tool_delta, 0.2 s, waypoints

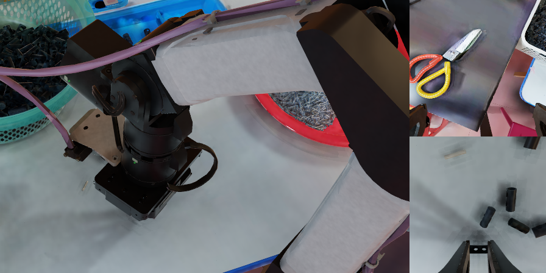R 45 745 392, 2 100 -2, 56 1 83, 14. L -329 453 60, -35 88 32, 66 -1 75, 90. Camera 765, 13 83 54, 99 -15 0

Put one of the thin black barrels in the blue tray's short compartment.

R519541458500503509496 L500500500
